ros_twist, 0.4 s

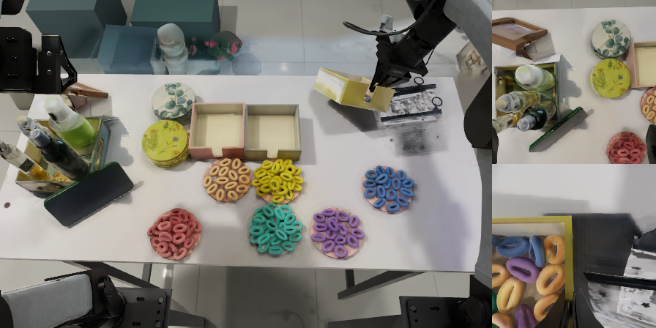R 467 -202 62, -12 39 -92, 11 -91 -40, 4. L 273 352 325, 49 -1 -87, -1 -100 0, 98. Camera -23 52 679, 43 4 -90, 3 -100 -2

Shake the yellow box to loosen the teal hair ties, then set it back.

right_twist: {linear: {x: 0.027, y: 0.011, z: -0.015}, angular: {x: -0.28, y: -0.73, z: -0.01}}
right_gripper: {position: 0.000}
left_twist: {linear: {x: 0.000, y: 0.000, z: 0.000}, angular: {x: 0.00, y: 0.00, z: 0.00}}
left_gripper: {position: 0.098}
